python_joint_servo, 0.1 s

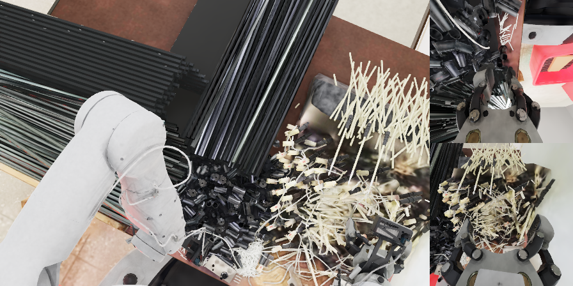R joints -89 -73 90 -126 -75 0 63, 461 -241 248, 81 13 -57, 18 -98 3, 120. L joints 163 88 -112 -119 -1 21 -25, 187 165 58, 0 7 -100, -100 -2 0, 23. Camera 224 31 1216, 20 14 -97, 56 -83 0
right.servo_j([-1.548, -1.277, 1.568, -2.195, -1.302, 0.002, 1.094])
right.gripper.move(0.120)
left.servo_j([2.853, 1.532, -1.962, -2.083, -0.016, 0.371, -0.431])
left.gripper.move(0.023)

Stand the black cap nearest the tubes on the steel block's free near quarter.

left.servo_j([2.858, 1.531, -1.954, -2.079, -0.011, 0.373, -0.426])
